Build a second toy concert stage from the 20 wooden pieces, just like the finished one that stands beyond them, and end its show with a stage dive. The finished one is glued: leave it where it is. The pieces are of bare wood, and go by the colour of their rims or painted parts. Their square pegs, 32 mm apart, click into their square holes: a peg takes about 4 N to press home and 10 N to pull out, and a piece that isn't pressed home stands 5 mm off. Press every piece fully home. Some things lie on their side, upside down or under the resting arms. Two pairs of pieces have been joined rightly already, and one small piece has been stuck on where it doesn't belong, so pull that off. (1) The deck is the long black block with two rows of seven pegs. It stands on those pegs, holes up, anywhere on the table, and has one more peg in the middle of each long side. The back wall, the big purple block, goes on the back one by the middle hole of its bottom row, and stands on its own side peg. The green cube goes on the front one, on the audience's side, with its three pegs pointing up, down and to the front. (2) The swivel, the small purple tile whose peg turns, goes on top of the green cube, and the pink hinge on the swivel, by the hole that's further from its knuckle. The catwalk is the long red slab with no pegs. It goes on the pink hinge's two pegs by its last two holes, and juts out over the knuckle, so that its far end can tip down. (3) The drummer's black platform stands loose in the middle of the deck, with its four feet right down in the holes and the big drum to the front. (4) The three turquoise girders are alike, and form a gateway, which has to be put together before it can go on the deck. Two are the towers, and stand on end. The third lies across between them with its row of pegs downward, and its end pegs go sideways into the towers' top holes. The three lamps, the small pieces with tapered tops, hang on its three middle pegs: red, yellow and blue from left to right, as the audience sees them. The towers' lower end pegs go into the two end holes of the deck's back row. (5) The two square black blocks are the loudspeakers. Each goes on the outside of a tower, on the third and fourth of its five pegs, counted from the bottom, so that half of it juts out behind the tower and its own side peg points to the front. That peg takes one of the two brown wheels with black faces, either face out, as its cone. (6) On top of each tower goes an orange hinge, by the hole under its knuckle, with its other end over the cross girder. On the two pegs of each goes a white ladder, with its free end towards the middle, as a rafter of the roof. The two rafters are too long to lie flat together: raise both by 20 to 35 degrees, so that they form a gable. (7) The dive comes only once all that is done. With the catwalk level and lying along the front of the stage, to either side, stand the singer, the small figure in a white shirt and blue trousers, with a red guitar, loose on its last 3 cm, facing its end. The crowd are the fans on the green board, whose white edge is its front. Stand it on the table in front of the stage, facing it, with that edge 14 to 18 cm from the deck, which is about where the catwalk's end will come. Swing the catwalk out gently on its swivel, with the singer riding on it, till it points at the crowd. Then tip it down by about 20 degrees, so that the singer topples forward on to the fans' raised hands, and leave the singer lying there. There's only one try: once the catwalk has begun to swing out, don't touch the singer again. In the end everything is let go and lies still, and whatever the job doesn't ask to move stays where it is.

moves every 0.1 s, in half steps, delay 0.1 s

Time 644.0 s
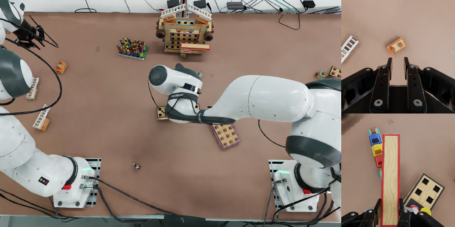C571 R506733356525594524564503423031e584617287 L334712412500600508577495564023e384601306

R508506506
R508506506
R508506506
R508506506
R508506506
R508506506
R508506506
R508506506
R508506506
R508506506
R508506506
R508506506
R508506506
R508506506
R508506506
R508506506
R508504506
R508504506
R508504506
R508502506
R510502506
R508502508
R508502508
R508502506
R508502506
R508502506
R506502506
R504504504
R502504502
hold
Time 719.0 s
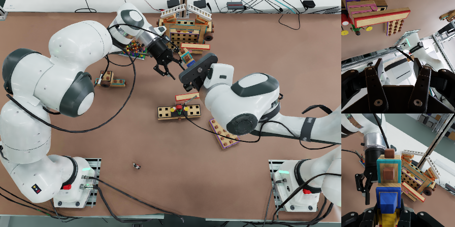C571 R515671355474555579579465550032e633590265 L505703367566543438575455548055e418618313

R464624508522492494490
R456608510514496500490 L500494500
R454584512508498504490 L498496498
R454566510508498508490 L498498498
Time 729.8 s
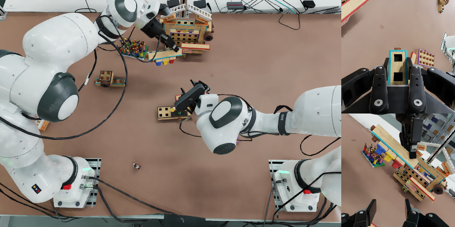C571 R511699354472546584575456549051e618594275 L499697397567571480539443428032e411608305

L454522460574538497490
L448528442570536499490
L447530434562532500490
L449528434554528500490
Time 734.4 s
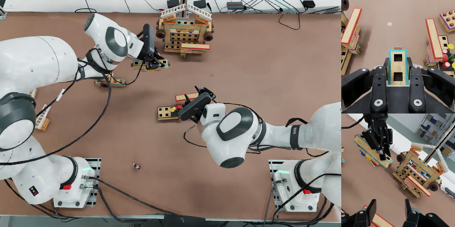C571 R515693344473546585576456548051e625591268 L485705384565575505508500400032e399596289

R593500641496542490500e488504532
R637502685492558486500e484508546
R686510716488572482500e482512562
R637514661490552486500e478512554
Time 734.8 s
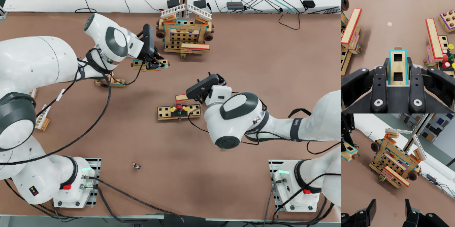C571 R537692368501550587583451527051e626591271 L485705384565575505508500400032e399596289

R671528665484560484500e475514568
R727540664476574482500e479520582
R677536627480560486500e479518572
R729542628472570486500e489522588
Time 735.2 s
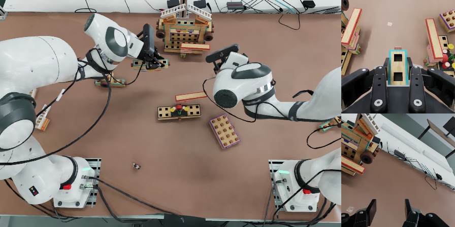C571 R571693390535556575584445502051e627592278 L485705384565575505508500400032e399596289

R787552604460584488500e503526598
R721544574468566490500e501522584
R762550556458574496500e517526594
R798560514448586502500e533532600
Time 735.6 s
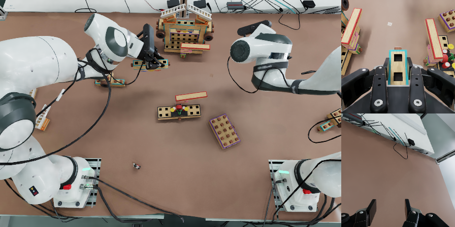C571 R607697401560563549578439484051e629594285 L485705384565575505508500400032e399596289

R728550506458568502500e527528584
R756556482452574512500e545532590
R767562436444584524500e563538593
R696550446458564520500e551532574
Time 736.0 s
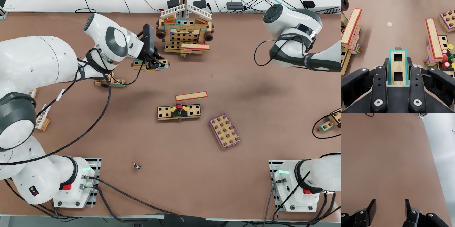C571 R654704394567574497569435468051e636596295 L485705384566575505508500400032e399596289

R709550426456570532500e571536575
R699552394454578544500e589542571
R703550362452586560500e611546565
R697546358461588572500e628552557
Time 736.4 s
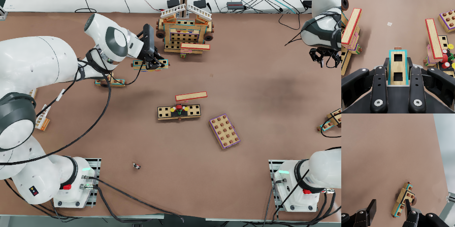C571 R682709378546580461568440459051e645599300 L485705384566575505508500400032e399596289

R673540363473584578500e638554543
R641532379487578580500e636556529
R613522399499570576500e630556515
R595512419507562568500e622554505
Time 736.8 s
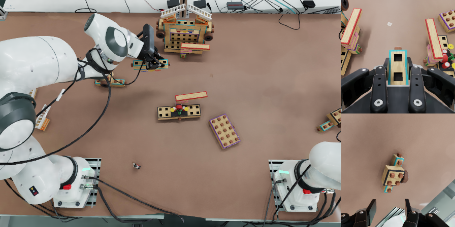C571 R707712354489581443566463435051e663603302 L485705384566575505508500400032e399596289

R583506435514552560500e610552497
R572502449518544550500e598548491
R564502463518536540500e584544491
R552504472514528530500e570540493
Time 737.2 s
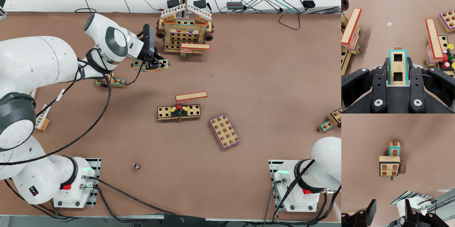C571 R720711341446575462551494414051e677608299 L485705384566575505508500400032e399596289

R538506484506518520500e554536500
R526512494500510512500e540530506
R516514500496506506500
R512516502494504504500
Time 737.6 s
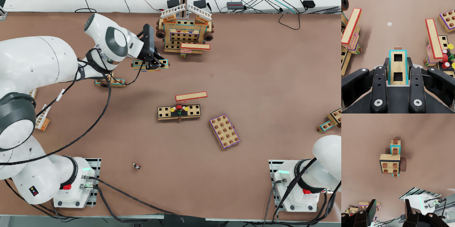C571 R723709339438573471545503411051e682609297 L485705384566575505508500400032e399596289

R512516500494502504500
R512516498492502504500
R512516498492502504500
R514518498494502502500
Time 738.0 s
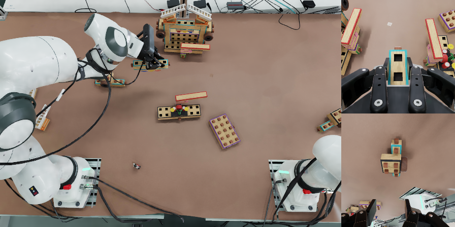C571 R723710339437572470545503411051e683610298 L485705384566575505508500400032e399596289

R512514498494502500500
R508506496
R504498496
R502494496
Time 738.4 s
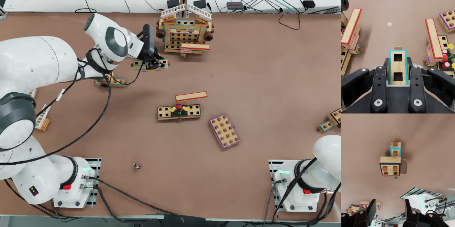C571 R725712340436571470545502410051e685613299 L485705384566575505508500400032e399596289

R500492496
R500494494
R500496492
R498498492
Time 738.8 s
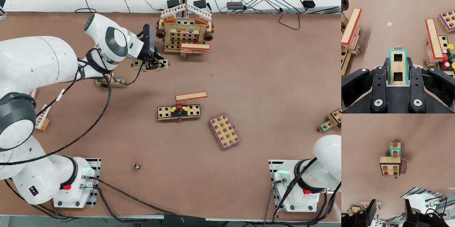C571 R725712340436571470544501410051e685613299 L485705384566575505508500400032e399596289

R498498494
R496498496
R496498496
R496496496
R496520496500500500505
R494546498500500500505
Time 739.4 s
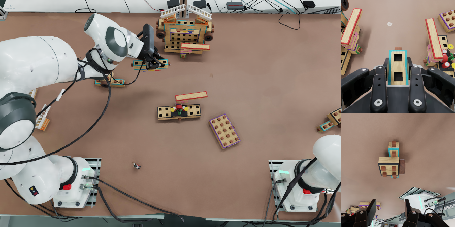C571 R725712339437571469545500411051e685613299 L485705384566575505508500400032e399596289

R496590498500500500505
R498626500
R500652500
R502664502
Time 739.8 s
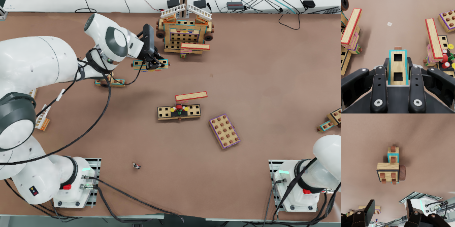C571 R724723339438572469544500410056e687615300 L485705384566575505508500400032e399596289

R502650502
R502632502
R496600500
R490572498
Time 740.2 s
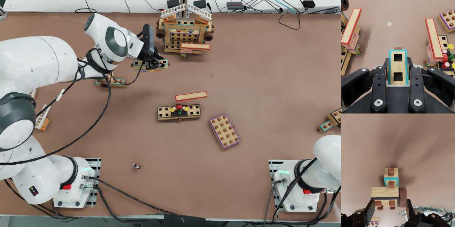C571 R723743338437571468544498410056e691622304 L485705384566575505508500400032e399596289

R492544500506498502500
R496526500506498502500
R500518502506498502500
R502516504
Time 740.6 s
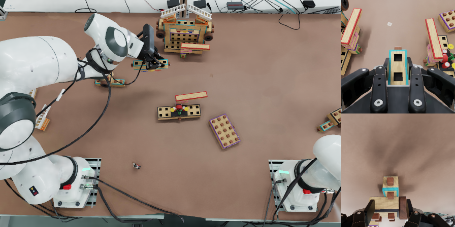C571 R722746337437571468544498410056e692624305 L485705384566575505508500400032e399596289

R502516504
R502516504
R502514504
R500512502
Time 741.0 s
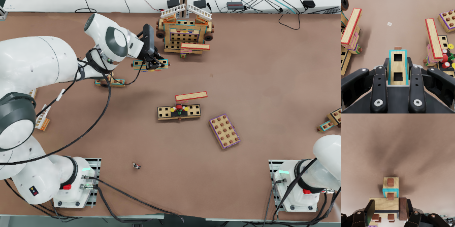C571 R722747337437571468545500411056e692624305 L485705384565575505508500400032e399596289

R500510502
R500508504
R500504504
R500500504
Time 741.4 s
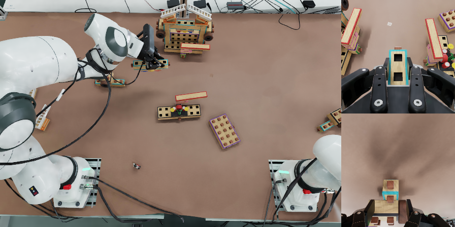C571 R722748337437571468545501411056e692624305 L485705384565575505508500400032e399596289

R502498504
R502498504
R502498504
R502498504
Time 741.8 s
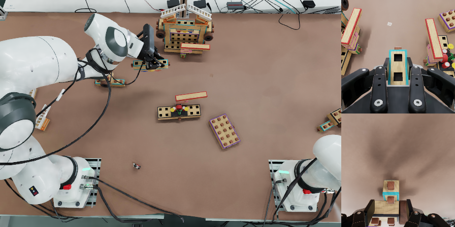C571 R722749337436571469544501410056e693624305 L485705384565575505508500400032e399596289

R502498502
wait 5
R490510496
R482520490
R470534486
R462544480
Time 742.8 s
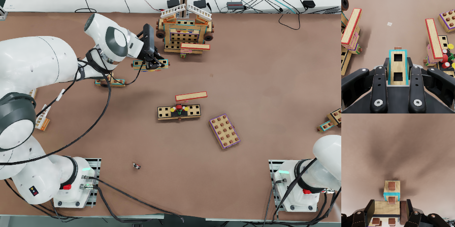C571 R722749338437571469545501411056e692625306 L485705384565575505508500400032e399596289

R458544478
R460540478
R466530482
R472522486
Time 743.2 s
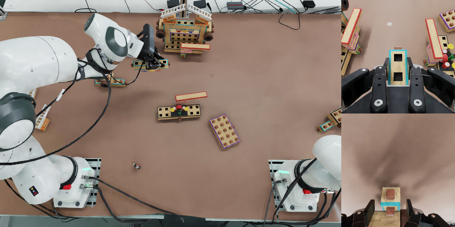C571 R717756336436570469545501411056e692625306 L485705384565575505508500400032e399596289

R480512490
R486506494
R488502496
R490502496
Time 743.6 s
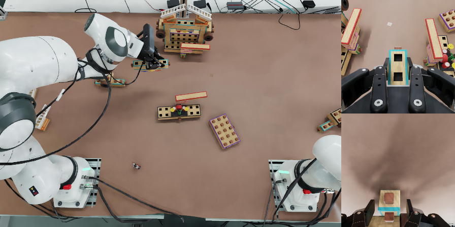C571 R716758335436570469545500411056e692625307 L485705384565575505508500400032e399596289

R490502496
R490502496
R490500496
R492498496
R494494498
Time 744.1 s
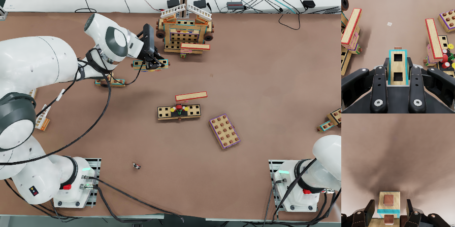C571 R715759334436571469545501411056e692625307 L485705384565575505508500400032e399596289

R496492500
R498490502
R498490502
R498494500
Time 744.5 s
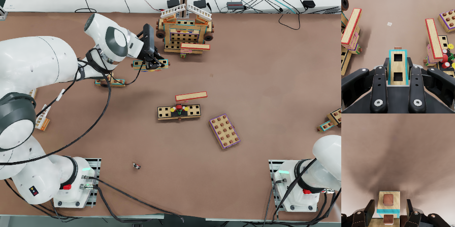C571 R715758334437571469545501411056e692624306 L485705384565575505508500400032e399596289

hold
hold
hold
hold
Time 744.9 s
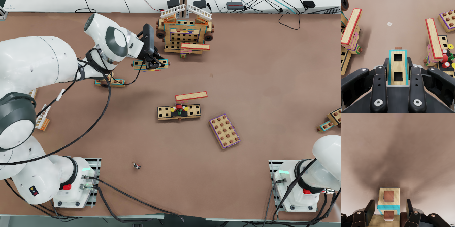C571 R714757334437571469545501411056e691623306 L485705384565575505508500400032e399596289

hold
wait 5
R502502502500500500460
R502502502500500500460
R502502500500500502460
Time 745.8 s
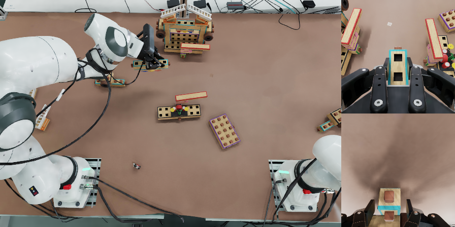C571 R714758334437571469545501411047e691623306 L485705384565575505508500400032e399596289

R502502500500500502462
R502502500500500502468
R502502500500500502468
R502502500500500502468
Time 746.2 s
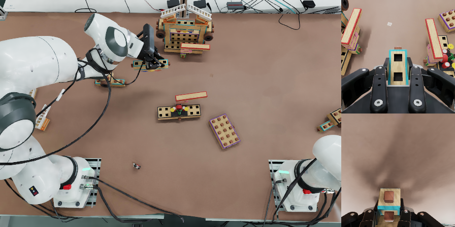C571 R714758334437571469545501411032e691623306 L485705384565575505508500400032e399596289

hold
hold
hold
hold
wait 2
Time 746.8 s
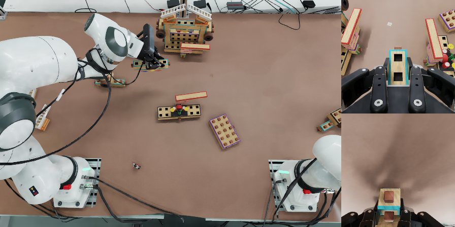C571 R714758334436571470544501410032e692624306 L485705384565575505508500400032e399596289

hold
hold
hold
hold
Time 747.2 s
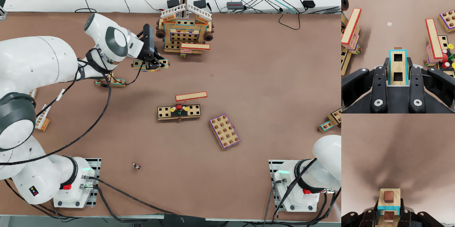C571 R714758334436570469545502410032e692624306 L485705384565575505508500400032e399596289

hold
R498466502 L516510500
R494430504 L534522498500498502490
R478382508504496500490 L564544497498498508490
R460338512508492502490 L590564497498498512490
R434320533522482508490 L606576501500498514490
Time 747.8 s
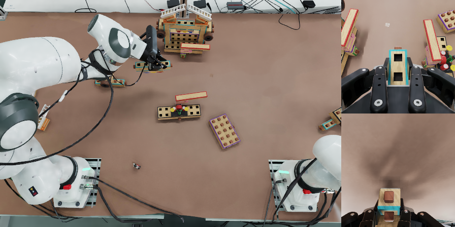C571 R714752335435570469546503411032e690622305 L489706382565576504507499400032e401597289

R410322549532472512490 L610584505502498516490
R387364577540466514490 L600570513502496514490
R373410595542462516490 L590554519502496510490
R365450605544458516490 L570532521502496504490
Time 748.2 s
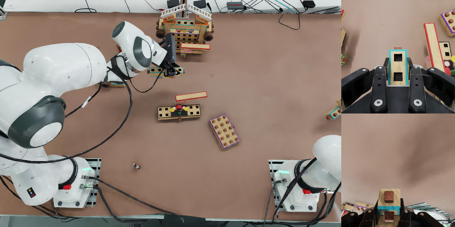C571 R703728350434570473558525423032e682612301 L506717380559581503506499400032e413603294

R365472609546456518490 L556518522
R361482601548456518490 L532512518
R361484595552456518490 L518508514
R349484575554454518490 L508508510
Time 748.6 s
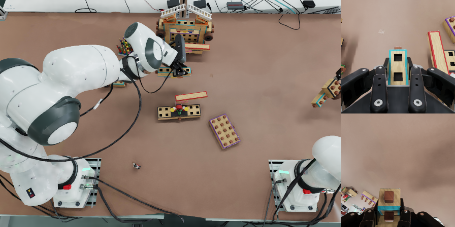C571 R684725367433570475569546444032e677610303 L512718382559581503506499400032e418606296

R342484557556452518490 L504508506
R332484539556452516490 L502510506
R326480527558452514490 L502510506
R324476509560452512490 L502510504
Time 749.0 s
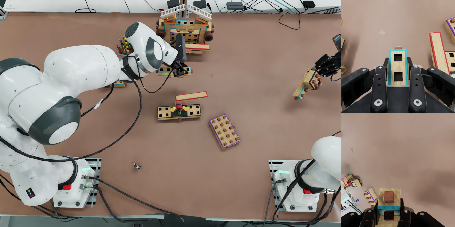C571 R657724382429567479570570486032e671609306 L513718383559581504507499400032e418607296

R322474495562450512490 L502508504
R324474473562450510490 L502504504
R326478457562452508490
R330480443562454506490 L498498504
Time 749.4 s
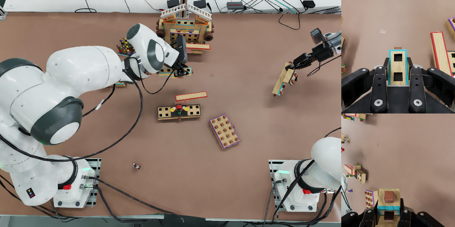C571 R633722386427565481561575523032e664605304 L513720383558581504508500400032e419607296

R333484435564454505490
R337486435564454503490
R338488441562456500490
R340490455562456500490 L502500496
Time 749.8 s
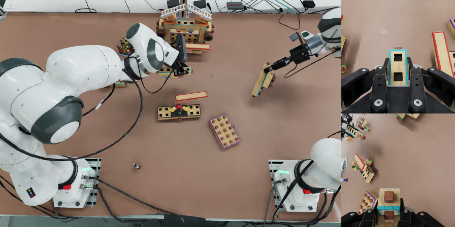C571 R604719382424564485543566561032e654600300 L513720383558581505508500400032e419607296

R342492467560458500490
R344494481558460498490
R346496491558462498490
R344496499556464500490
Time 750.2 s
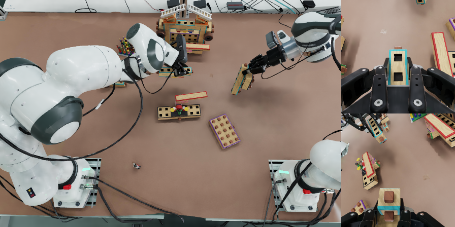C571 R574717381424564489521540589032e645597298 L513720383559581505508500400032e419607296

R342498503552464500490
R340502509548466502490
R334502519544468504490
R350510523536474506490
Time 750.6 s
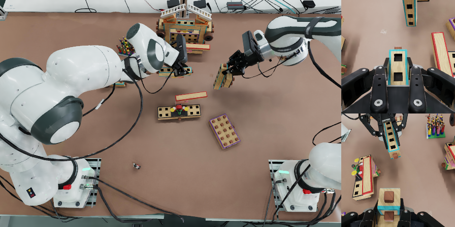C571 R549716381426567492502514599032e640599301 L513720383559581505508500400032e419607296

R368520523530478506490
R412546517520484504490
R446566514514488502490
R476558508508492498490
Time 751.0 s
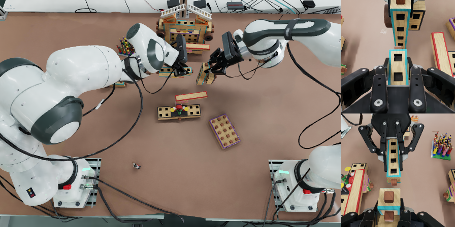C571 R533717384424565494494503600032e638604309 L513720383559581505508500400032e419607296

R492542504504494496490
R498522502504496496490
R500508500504496494490
R500504496506498492490
